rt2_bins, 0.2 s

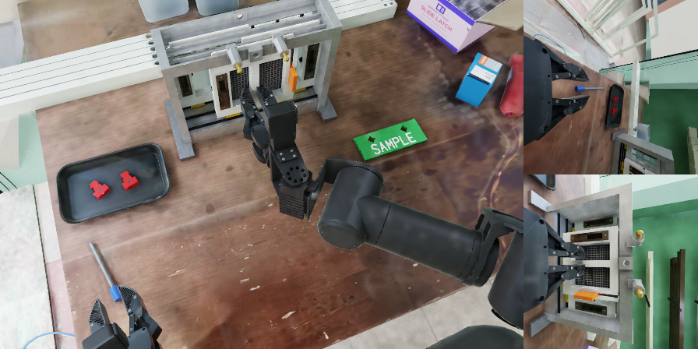R 640 -113 127, 98 -3 -17, -4 -100 0, 16. L 359 243 62, 86 23 -46, 26 -97 0, 37. Camera 155 50 783, 42 -15 -89, -34 -94 0

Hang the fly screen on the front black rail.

0 128 128 127 128 128 128 255 128 128 128 128 128 128 171
